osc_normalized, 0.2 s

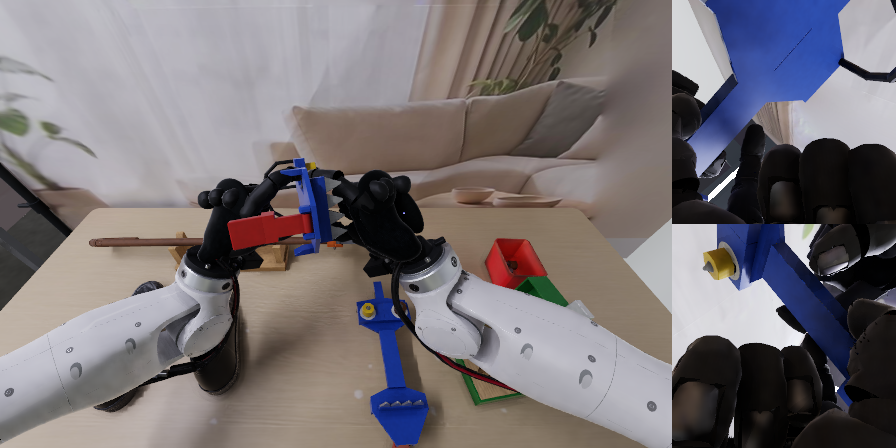R 437 27 383, 4 100 -3, -59 0 -80, 26, tips -11 -130 202, 8 -164 202, -4 -124 119, -5 -129 104, 21 -117 96. L 473 43 360, 23 -97 0, 49 12 86, 45, tips -27 131 205, -3 179 198, -4 128 108, 4 136 94, 15 128 80. Camera 161 -10 622, 70 1 -72, 0 -100 -1

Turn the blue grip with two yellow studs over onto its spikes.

[0.000, 0.000, 0.000, 0.000, 0.000, 0.000, 1.00, 0.000, 0.000, 0.000, 0.000, 0.000, 0.000, 0.000, 0.000, 0.000, 0.000, 0.000, 0.000, 0.000, 0.000, 0.000, 0.009, -0.033, 0.002, 0.000, 0.000, 0.000, -0.02, 0.000, 0.000, 0.000, 0.000, 0.000, 0.000, 0.000, 0.000, 0.000, 0.000, 0.000, 0.000, 0.000, 0.000, 0.000]
